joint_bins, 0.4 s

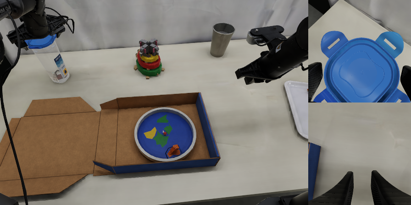R joints 5 81 -49 -1 38 -1, 319 -267 164, 41 5 -91, 13 -99 0, 21. L joints 0 126 -109 26 50 -50, 552 371 182, 46 36 -81, 60 -80 -1, 98. Camera -49 37 548, 63 -4 -78, -9 -100 -2

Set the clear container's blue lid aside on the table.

128 128 128 128 128 128 55 128 127 128 128 128 129 253
